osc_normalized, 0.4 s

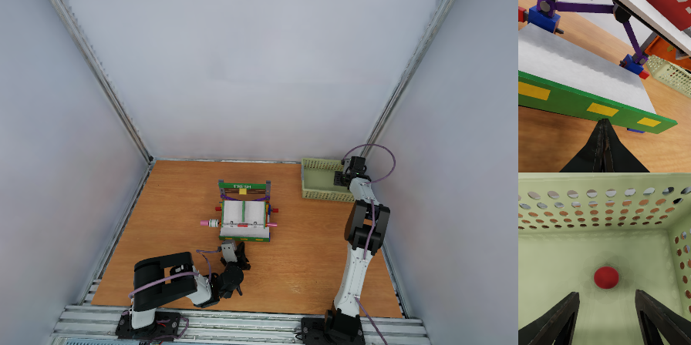R 613 -450 50, 64 -7 -77, -11 -99 0, 49. L 263 10 52, 94 -24 -25, -9 -87 49, 0. Camera -51 -64 895, 63 2 -77, 3 -100 0

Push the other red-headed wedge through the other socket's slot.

[0.000, 0.000, 0.000, 0.000, 0.000, 0.000, -0.09, 0.058, 0.005, -0.006, 0.009, -0.001, 0.003, 1.00]
